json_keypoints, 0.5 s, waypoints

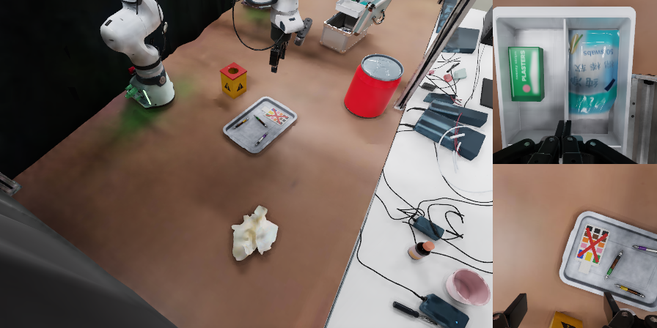R 479 -292 223, 0 0 -100, 15 -99 0, 87. L 570 460 194, 0 -1 -100, 98 -22 0, 2. Camera 841 -1129 868, -29 48 -83, 86 52 0
{"right": {"points": [478.4, -292.2, 343.1, 470.6, -238.9, 223.3, 486.5, -344.5, 222.9]}, "left": {"points": [570.3, 460.2, 314.2, 581.2, 457.1, 194.3, 559.4, 462.0, 194.2]}}

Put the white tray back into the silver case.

{"right": {"points": [478.5, -292.1, 343.2, 470.6, -238.5, 223.4, 486.7, -344.8, 223.0]}, "left": {"points": [568.1, 382.8, 302.9, 578.0, 380.3, 182.9, 558.5, 384.7, 182.8]}}
